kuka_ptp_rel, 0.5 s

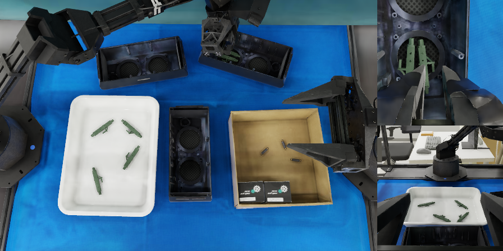R joints 1 -55 68 -2 -13 2, -6 -176 304, -2 100 1, 100 2 -1, 69. L joints 32 53 -48 -23 77 53, 259 -90 74, -24 -32 -92, -94 31 14, 14. Camera -169 -19 823, 29 3 -96, 4 -100 -2

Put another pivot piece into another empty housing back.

L: PTP_REL {A1 -6.47, A2 -23.79, A3 38.83, A4 10.30, A5 -11.87, A6 3.07}
L: GRIP(30.1)
